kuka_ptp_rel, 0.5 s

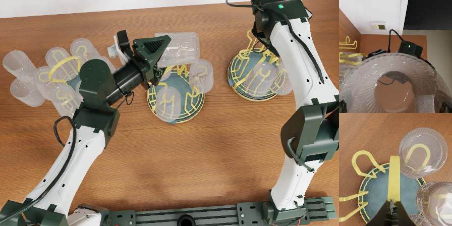R joints 5 117 112 -67 30 57, 459 -290 214, 31 -48 -82, -84 -55 0, 4. L joints -17 79 50 29 37 -90, 373 29 336, 59 -81 0, 0 0 100, 77. Camera 15 32 903, 34 0 -94, -6 -100 -2

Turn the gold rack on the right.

R: PTP_REL {A1 -2.11, A2 -7.22, A3 -11.22, A4 12.37, A5 -6.34, A6 -18.30}
R: GRIP(0.0)
L: PTP_REL {A1 0.00, A2 -0.05, A3 0.00, A4 0.00, A5 0.00, A6 0.00}
L: GRIP(36.2)
